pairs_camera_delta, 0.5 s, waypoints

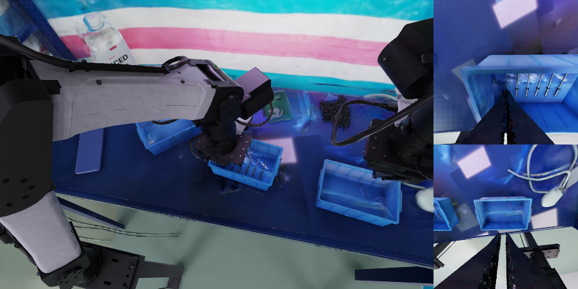R 269 45 414, 12 47 88, 92 28 -27, 11. L 21 37 578, 10 47 88, 91 31 -27, 3. Camera 550, -11 -46 -88

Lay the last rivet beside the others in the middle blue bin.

R: position x=+0 y=+0 z=+0 grip=-1 | L: position x=+1 y=+2 z=+1 rotation rx=+0.2 ry=-0.2 rz=-0.3 grip=-3
